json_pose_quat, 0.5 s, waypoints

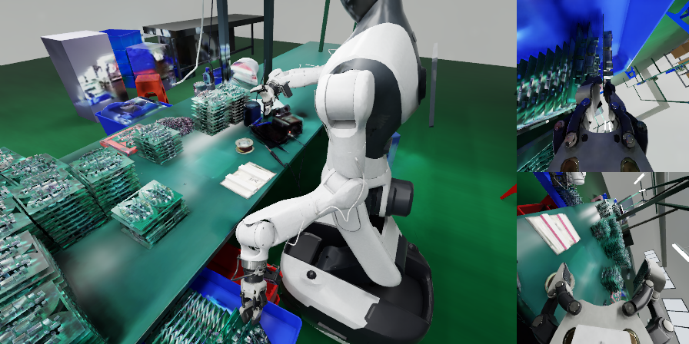R 432 -71 257, -13 98 -14, 45 18 88, 119. L 44 620 -69, -33 59 -73, -91 1 42, 4. Camera -118 861 703, 40 -67 -62, -86 -51 0
{"right": {"position": [0.432, -0.071, 0.257], "rotation": [0.200, -0.134, -0.742, -0.626], "gripper": 0.119}, "left": {"position": [0.044, 0.620, -0.069], "rotation": [0.071, -0.608, 0.706, 0.358], "gripper": 0.004}}

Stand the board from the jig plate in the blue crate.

{"right": {"position": [0.432, -0.071, 0.256]}, "left": {"position": [0.048, 0.623, -0.077], "rotation": [0.072, -0.608, 0.705, 0.357], "gripper": 0.000}}
